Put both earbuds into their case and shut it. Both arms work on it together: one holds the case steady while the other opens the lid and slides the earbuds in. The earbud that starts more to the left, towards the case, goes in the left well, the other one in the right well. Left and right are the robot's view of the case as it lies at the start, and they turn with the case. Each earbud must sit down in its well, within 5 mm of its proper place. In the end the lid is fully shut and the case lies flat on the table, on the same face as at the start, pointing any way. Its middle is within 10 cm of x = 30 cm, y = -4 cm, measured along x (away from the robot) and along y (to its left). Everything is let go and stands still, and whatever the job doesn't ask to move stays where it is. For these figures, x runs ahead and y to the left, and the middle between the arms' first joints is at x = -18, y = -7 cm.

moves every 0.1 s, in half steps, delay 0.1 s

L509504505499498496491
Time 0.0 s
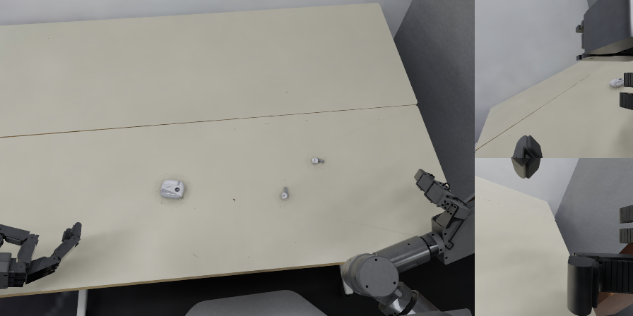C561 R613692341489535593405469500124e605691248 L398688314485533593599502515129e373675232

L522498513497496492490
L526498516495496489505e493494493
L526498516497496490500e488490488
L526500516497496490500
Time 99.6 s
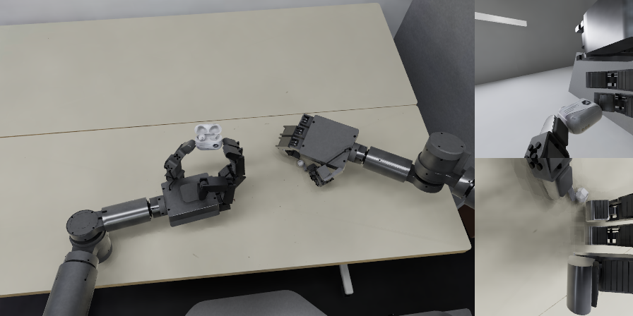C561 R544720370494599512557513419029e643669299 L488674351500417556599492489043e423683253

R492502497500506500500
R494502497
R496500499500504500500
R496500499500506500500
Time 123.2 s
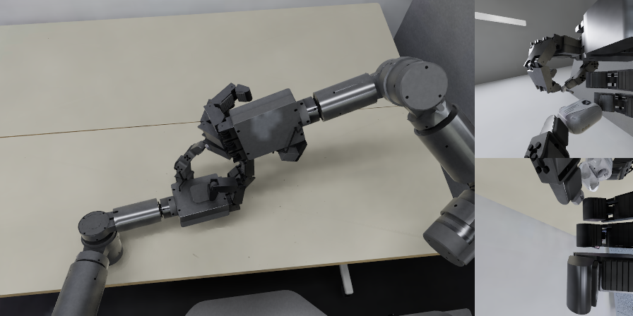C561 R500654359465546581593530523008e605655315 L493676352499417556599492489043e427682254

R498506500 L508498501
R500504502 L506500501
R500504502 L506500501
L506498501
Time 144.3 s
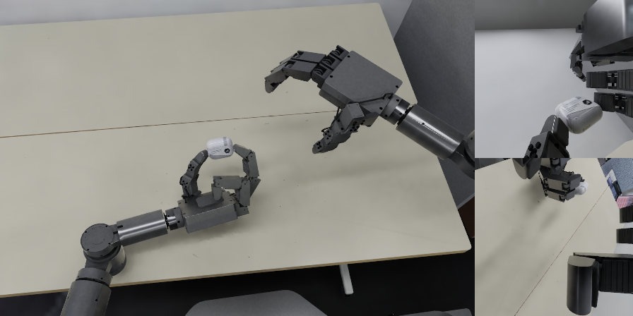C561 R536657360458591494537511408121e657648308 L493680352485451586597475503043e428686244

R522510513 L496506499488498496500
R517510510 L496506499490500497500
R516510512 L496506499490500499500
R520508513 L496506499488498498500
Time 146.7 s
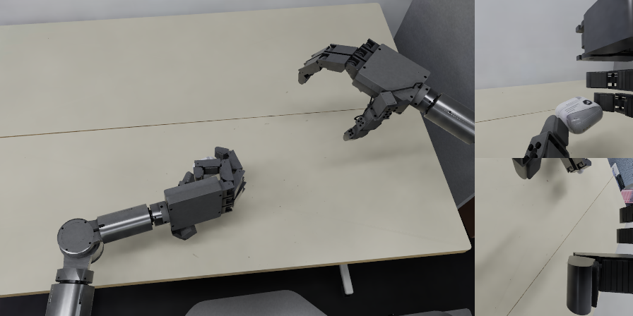C561 R553665371458591494537511408122e664649301 L485693349472541587586470541043e426687242

L488514498467496489500
L488514498467496489500
L488514500467494491500
L488514500465494491500
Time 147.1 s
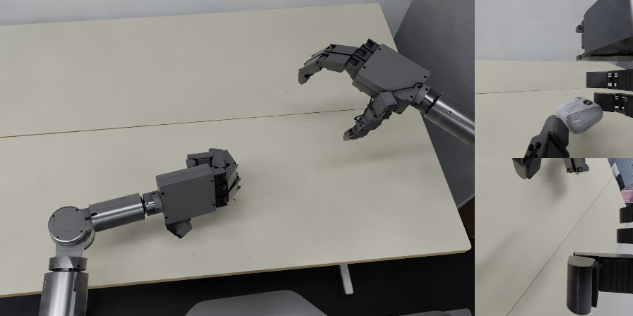C561 R553665371458591494537511408122e664649301 L482696349474566570582476553043e426685247

L490518501467496489500
L492522501471496490500
L494516499480498495500
L498516500494500499500
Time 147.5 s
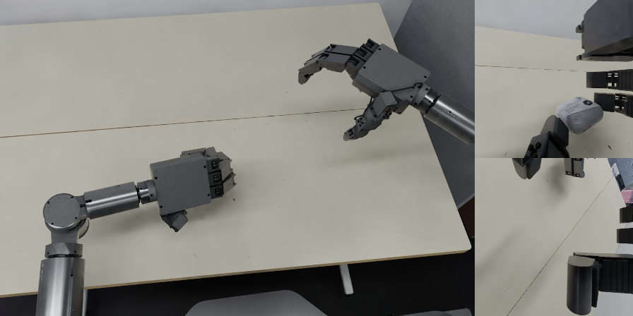C561 R553665371458591494537511408122e664649301 L480701348477583551578484560043e426683252

L498526500
L500526498
L500524500
L500522500
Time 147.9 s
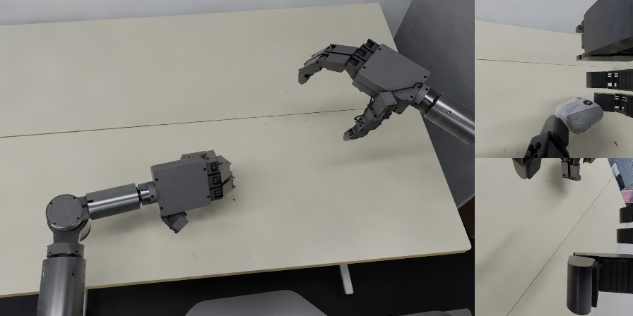C561 R553665371458591494537511408122e664649301 L480705348477583550578485560043e426683252

L498520500
L498518500
L500516500
L500514498
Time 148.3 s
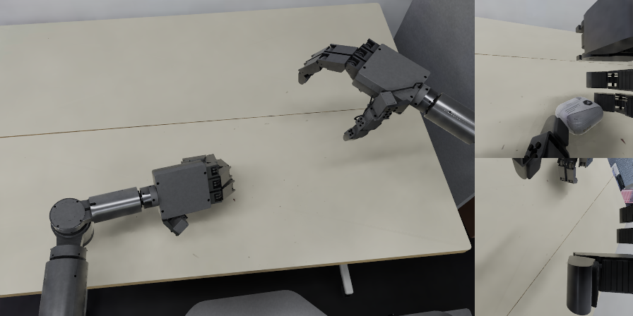C561 R553665371458591494537511408122e664649301 L480709349477583550579485560043e426684251

L500512500
L500512500
L500508500
L500506500
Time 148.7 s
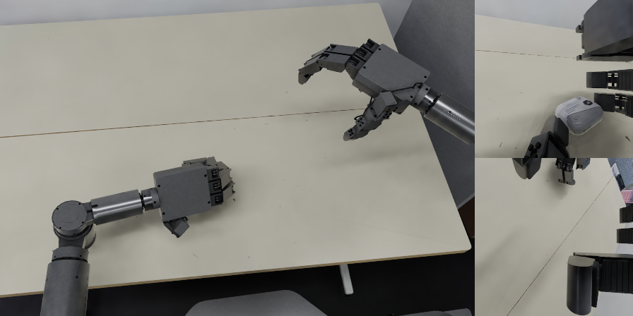C561 R553665371458591494537511408122e664649301 L480712348477583550579485560043e426684251

L500508500
L500508500
L500508500
L500506500
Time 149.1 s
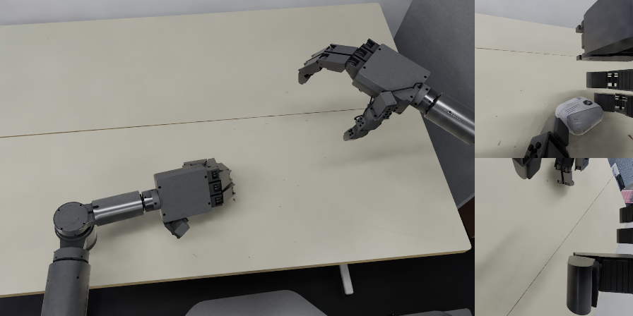C561 R553665371458591494537511408122e664649301 L480713348477583550579485560043e426684251

L500506498
L500506498
L498504500
L500504500
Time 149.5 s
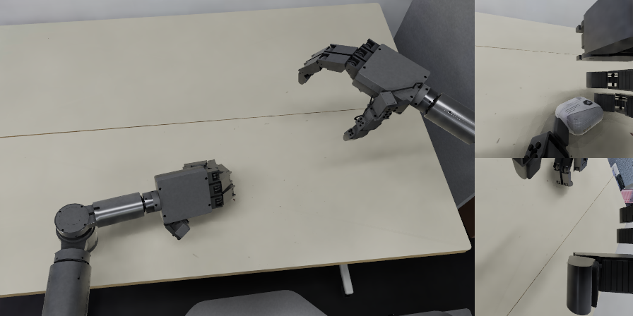C561 R553665371458591494537511408122e664649301 L480715348477583550579485560043e426684251

L500506500
L500504500
L500504498
hold
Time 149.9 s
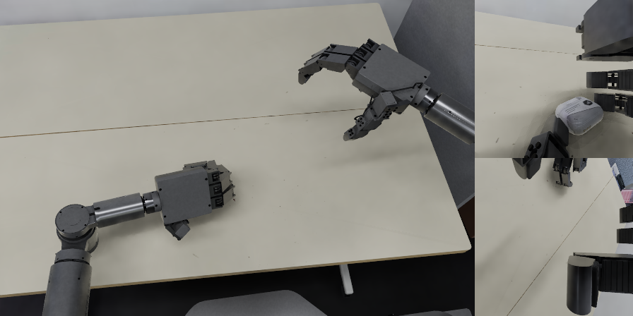C561 R553665371458591494537511408122e664649301 L480715348477583551579485560043e426684251

L500504500
L500506500
L500504500
L500504498
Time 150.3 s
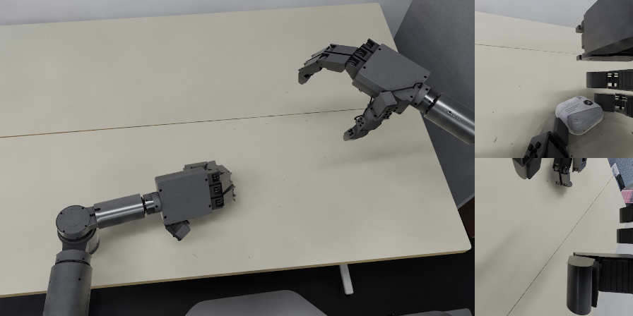C561 R553665371458591494537511408122e664649301 L480716348478583551579484560043e427684251

L500506498
L500504500
hold
hold
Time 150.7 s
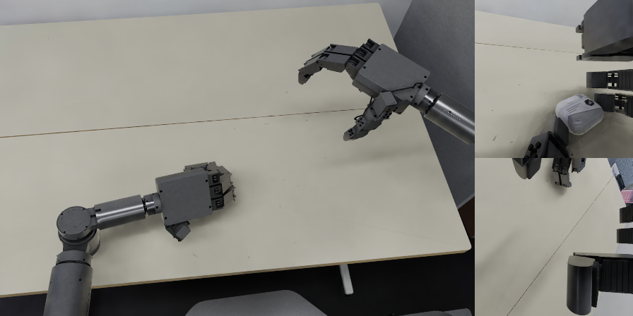C561 R553665371458591494537511408122e664649301 L480716348478583551579484560043e427684250

hold
hold
L500504500
L500506500
hold
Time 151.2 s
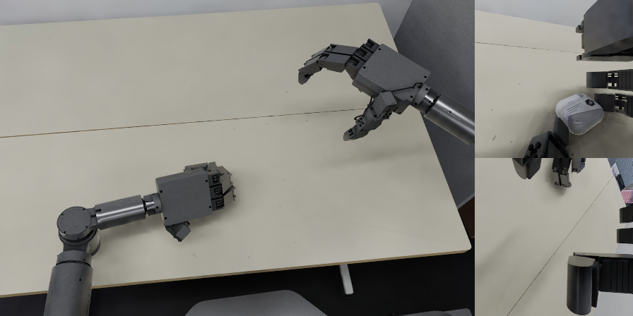C561 R553665371458591494537511408122e664649301 L480717348478583551579484560043e427684250

hold
L500500500500500500515
L500500500500500500515
L500496500500500500514
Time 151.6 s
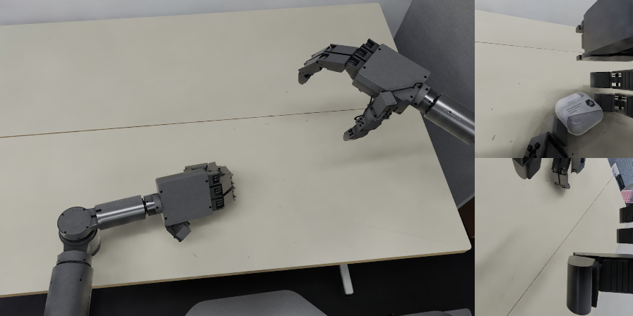C561 R553665371458591494537511408122e664649301 L480717348478583551578484560050e427684250

L500494500500500500511
L500494500500500500514
L500494500500500500511
L501486496500500500506
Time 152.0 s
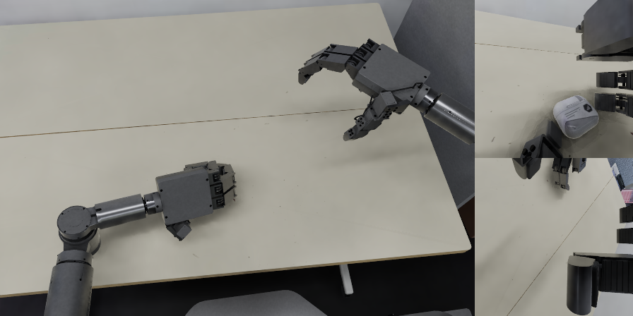C561 R553665371458591494537511408122e664649301 L481716348478583551578484560062e427684250

L503476494
L503474494
L503474494
L503474494
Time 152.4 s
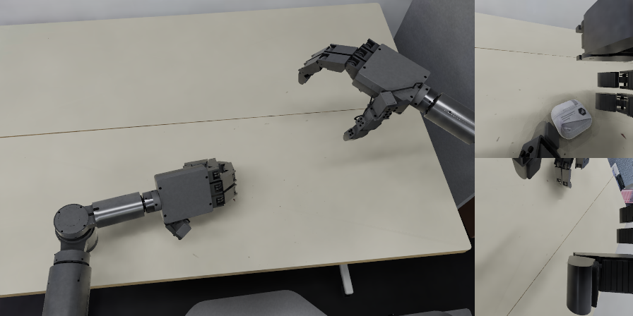C561 R553665371458591494537511408122e664649301 L481712347478584550578484561068e427684250

L501484496
L503486492
L506480489
L506478489
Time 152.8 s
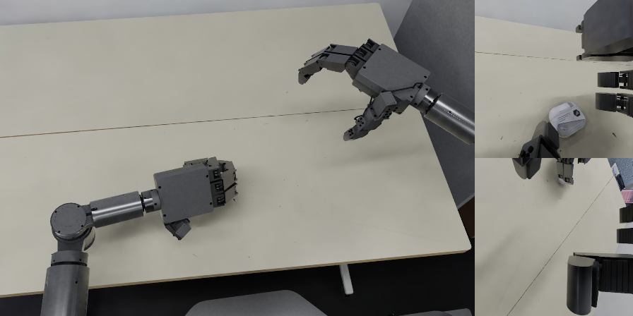C561 R553665371458591494537511408122e664649301 L481707346477584550578485561068e427685249

L506476489
L506476487
L503486492
L503486492
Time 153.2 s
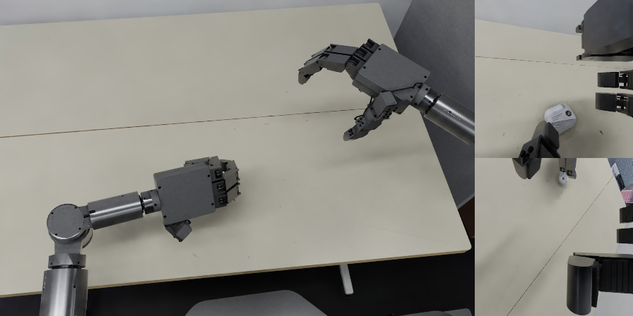C561 R553665371458591494537511408122e664649301 L483702343478583550578484561068e427685248

L504480488
L506478489
L506476487
L506476487
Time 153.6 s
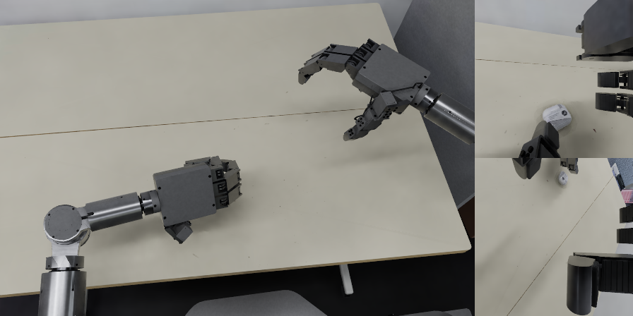C561 R553665371458591494537511408122e664649301 L483698341478584550578484561068e427685247

L503486492
L502496498
hold
hold
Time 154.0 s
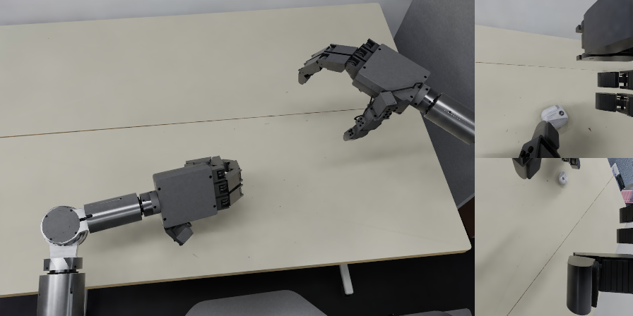C561 R553665371458591494537511408122e664649301 L484695340477583551578484561068e427685246

hold
hold
hold
hold
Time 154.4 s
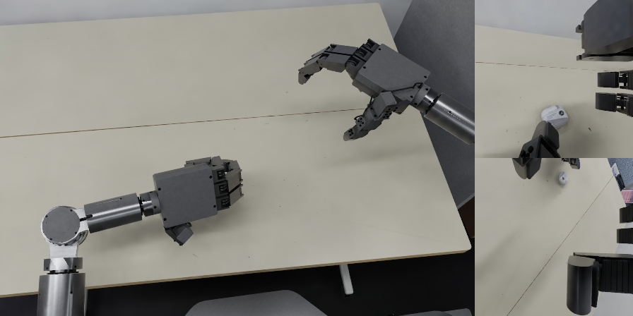C561 R553665371458591494537511408122e664649301 L484695340477583551578484561068e427685246

hold
hold
hold
hold
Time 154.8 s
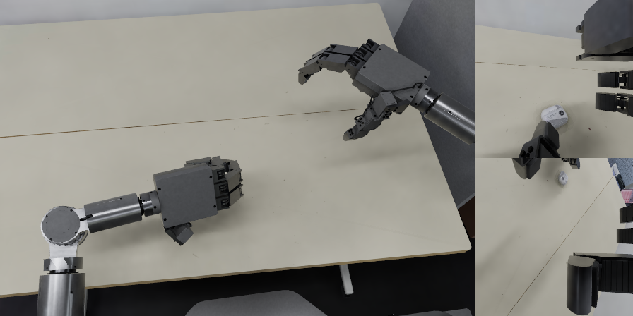C561 R553665371458591494537511408122e664649301 L484695340477583551578484560068e427685246

hold
hold
hold
hold
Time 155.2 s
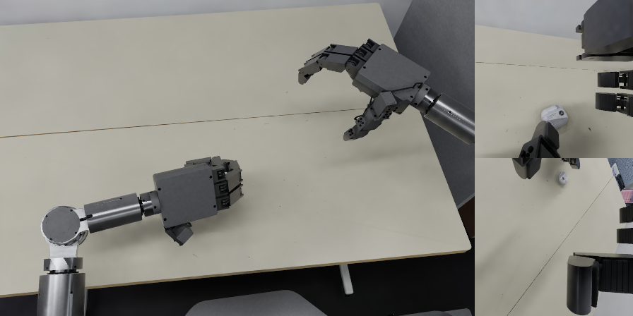C561 R553665371458591494537511408122e664649301 L484695340477583551578484560068e427685246

done
